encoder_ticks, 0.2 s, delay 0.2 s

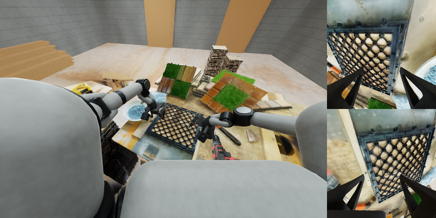R joints -29 78 -55 -130 -39 -13 -45, 375 -136 86, 13 34 -93, 52 77 36, 89. L joints -46 25 -45 -73 -109 -81 0, 487 100 77, -14 -28 -95, 42 85 -31, 89. Torso joints 640. Base. Camera 68 62 597, 69 0 -72, 0 -100 0
1723,2931,1422,568,1600,1898,1532,89,1529,2331,1531,1219,809,1125,2044,89,640,0,0,2048

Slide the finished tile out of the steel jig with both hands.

1702,2914,1395,568,1533,1876,1505,90,1529,2331,1531,1219,809,1125,2044,89,640,0,0,2048
